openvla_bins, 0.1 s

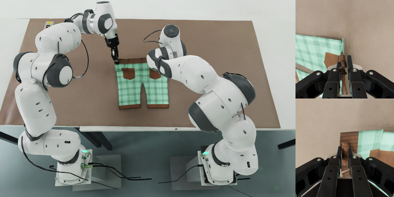R 91 -252 1255, -4 13 99, 6 99 -13, 13. L -185 -223 1261, 12 75 65, -6 -65 76, 12. Camera 1123, 0 -41 -91

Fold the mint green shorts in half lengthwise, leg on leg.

128 128 128 128 129 127 1 128 128 128 128 128 128 0
